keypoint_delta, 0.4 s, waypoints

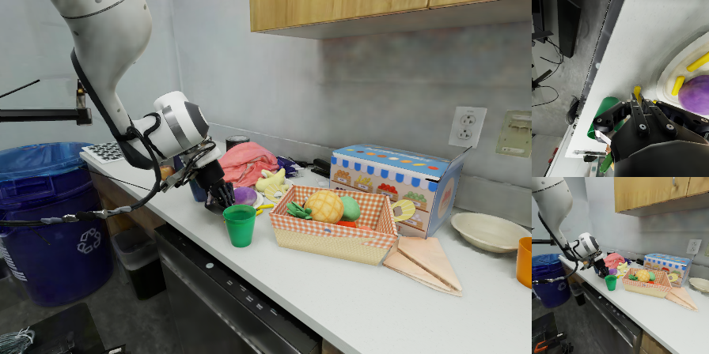R -96 378 643, 40 91 -9, 25 -1 97, 11. Camera 403, -1 38 93, 100 2 0

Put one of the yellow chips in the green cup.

R502390489466513516461514495
